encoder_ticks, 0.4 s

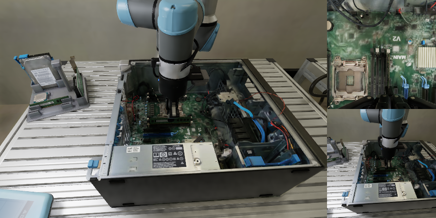R joints 67 -90 133 -134 -90 67, 413 -32 65, 1 -1 -100, 100 -1 1, 2. Camera 761 -85 469, -69 6 -72, 7 100 1
2806,1027,3561,523,1029,2806,2

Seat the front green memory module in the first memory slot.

2806,1036,3566,510,1029,2806,0
